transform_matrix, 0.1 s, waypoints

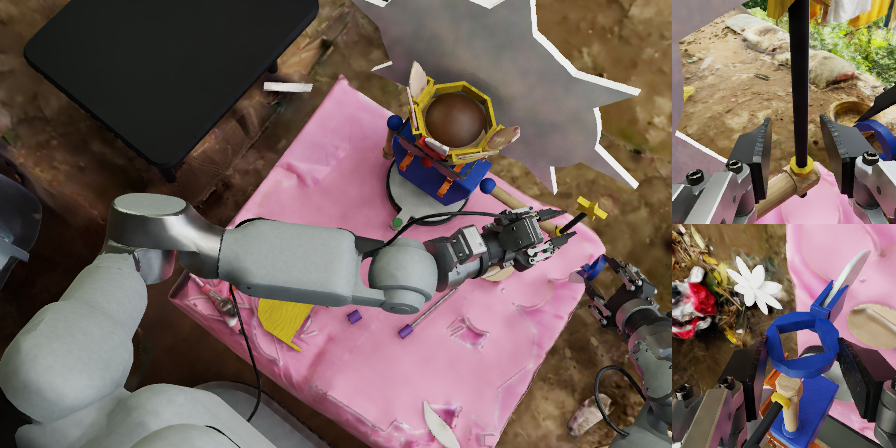R 591 -183 175, 45 51 -73, -84 -2 -54, 46. L 596 -96 234, 82 -46 -34, -49 -87 0, 31. Camera 158 -1 1275, 20 16 -97, 64 -77 0
right matrix: 0.290 -0.842 0.455 0.591 -0.858 -0.018 0.513 -0.183 -0.424 -0.539 -0.728 0.175; gripper: 0.046
left matrix: 0.301 -0.491 0.817 0.596 -0.166 -0.871 -0.463 -0.096 0.939 0.004 -0.344 0.234; gripper: 0.031

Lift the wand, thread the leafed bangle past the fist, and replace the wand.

right matrix: 0.292 -0.841 0.455 0.591 -0.861 -0.025 0.507 -0.183 -0.416 -0.540 -0.732 0.175; gripper: 0.000
left matrix: 0.297 -0.497 0.815 0.598 -0.168 -0.868 -0.467 -0.099 0.940 0.002 -0.341 0.233; gripper: 0.000
